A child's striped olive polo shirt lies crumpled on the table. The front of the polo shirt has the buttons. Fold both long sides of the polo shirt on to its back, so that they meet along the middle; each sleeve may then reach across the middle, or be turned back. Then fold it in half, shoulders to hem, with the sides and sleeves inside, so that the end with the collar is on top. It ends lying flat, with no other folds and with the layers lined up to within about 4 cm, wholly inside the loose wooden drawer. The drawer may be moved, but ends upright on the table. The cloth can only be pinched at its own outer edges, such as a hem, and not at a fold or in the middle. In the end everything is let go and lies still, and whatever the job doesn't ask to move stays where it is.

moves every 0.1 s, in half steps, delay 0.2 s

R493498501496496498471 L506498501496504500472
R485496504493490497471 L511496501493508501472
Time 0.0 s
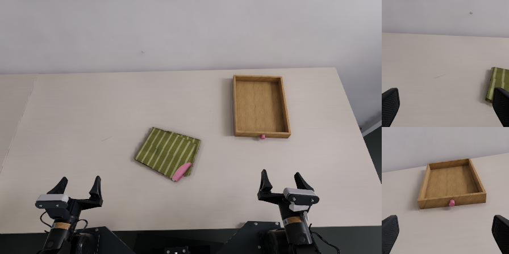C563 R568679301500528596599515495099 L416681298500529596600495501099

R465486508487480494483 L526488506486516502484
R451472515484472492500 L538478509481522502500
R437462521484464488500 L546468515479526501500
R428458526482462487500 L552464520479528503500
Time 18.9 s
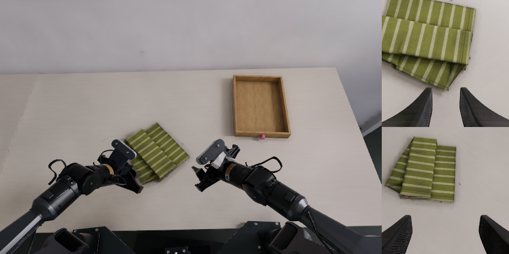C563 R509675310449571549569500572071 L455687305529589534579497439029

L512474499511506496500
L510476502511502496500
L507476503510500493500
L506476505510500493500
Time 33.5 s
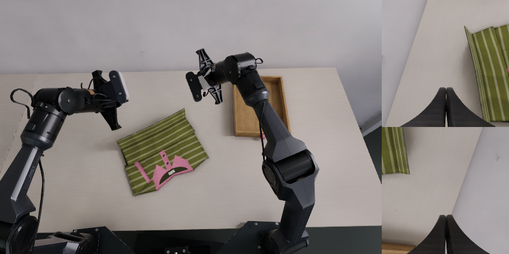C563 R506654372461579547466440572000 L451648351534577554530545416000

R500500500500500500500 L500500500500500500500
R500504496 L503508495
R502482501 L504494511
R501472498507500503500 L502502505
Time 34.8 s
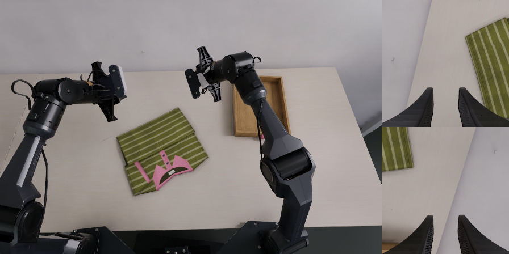C563 R506658374462579548469441574025 L447651357532578554525548416026

R468566494481504507500 L479582501488490497500
R468568494481504507500 L478586501486488496500
R466568493484504506500 L476586500486488496500
R468566494484504506500 L476584500488488497500
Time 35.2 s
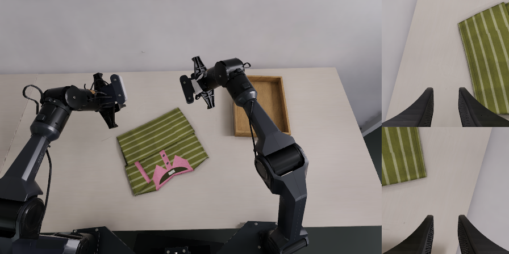C563 R501669373462583540470448580025 L443664356529582550529542414026

R468568494484506506500 L476586500488488497500
R468568494483506508500 L476586500488488497500
R468566494483506508500 L478584501488488497500
R466568493483504508500 L476586500488488497500
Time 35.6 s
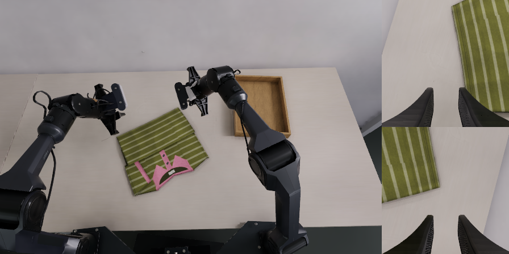C563 R497681371462586532472456585025 L439677356526585545534536413026

R466568493484506506500 L476586500488488497500
R468566494484506506500 L477584498488488497500
R469560495486506507500 L479578497488488497500
R474550494489504506500 L481566498490490498500
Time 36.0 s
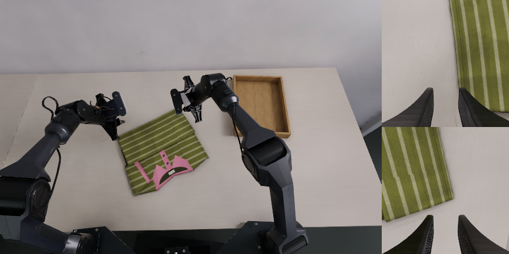C563 R492692370461588525475464590025 L435691356524588541539530413026

R477538498491504505500 L484556497492490498500
R481528498493504506500 L486544498495492497500
R482522500495504506500 L488538497495492497500
R486510502497504505500 L492528498496494498500
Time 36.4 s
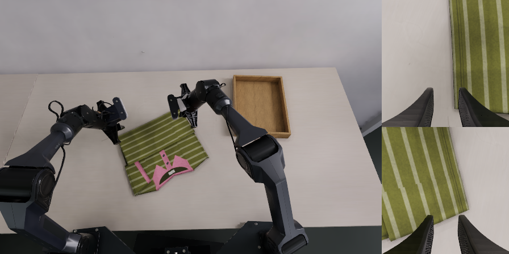C563 R489702368460590519476470592025 L432701355522590537543525413026

R488508503 L495524497496494498500
R488506503498504504500 L495524497496496498500
R488508503 L494524495496496498500
R488508503496502505500 L494524495496494498500
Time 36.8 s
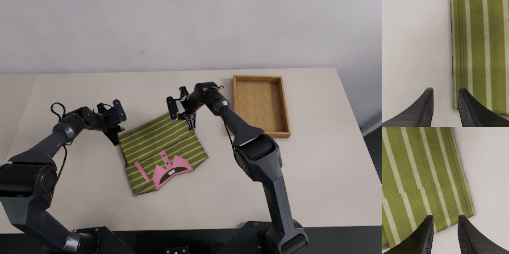C563 R488705368460590517477472593025 L431705356521591536544524414026

R488506503497502505500 L494524495496494498500
R490500502 L495520496497496496500
R493496501 L495514496
R495494502 L497508496
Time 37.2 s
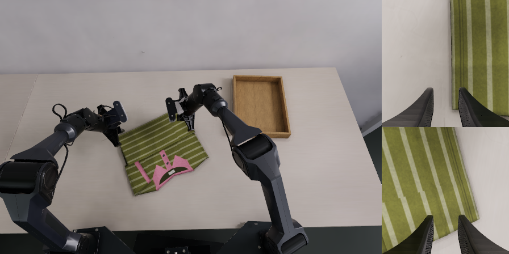C563 R487708368459590516478474594025 L431708355521591535546522414026

R495494502 L499506497
R495494502 L500506496
R495494502 L500506496
R496494503 L499506497
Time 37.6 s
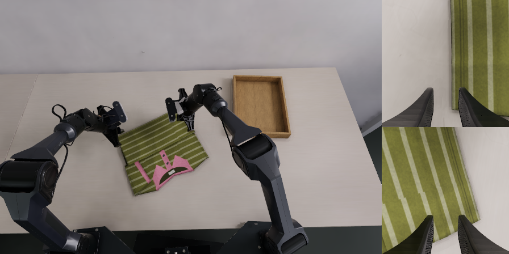C563 R486708368459590515478474594025 L430708355522591535546522414026

R496496503 L499504497
R496496503
R498496504
hold
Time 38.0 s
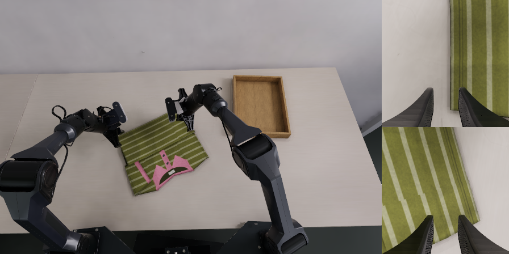C563 R486708368458589515479474594025 L430709355522591534547521414026

hold
hold
hold
L500516500
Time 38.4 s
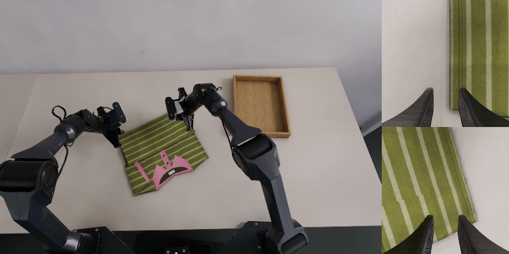C563 R486707368458589516479473594025 L430709355522591534547521414026

L499532497499498502500
L499542497
L499542497
L501534498
L503528499
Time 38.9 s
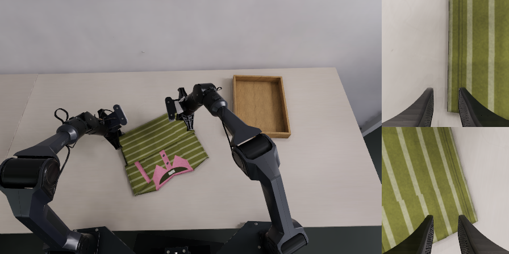C563 R486707368458589516479473594025 L429714354521592534548521415026

L503522499
L503520499
L503518499
L503520499
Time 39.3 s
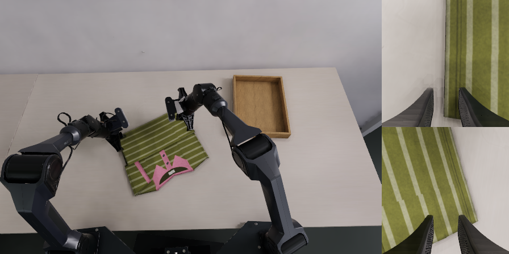C563 R486707368458589516479473594025 L429718354521592534548521415026

L503518499
L503514499500500500474
L502512496497500501474
L503512495497500501488
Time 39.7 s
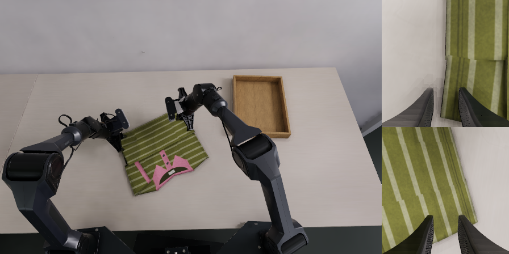C563 R486707368458589516479473594025 L429720355521591536549522415020

L504512491496500500489
L504510491496502500489
L504510491496502500489
L504510491
L503510493
L503508493
L501508494
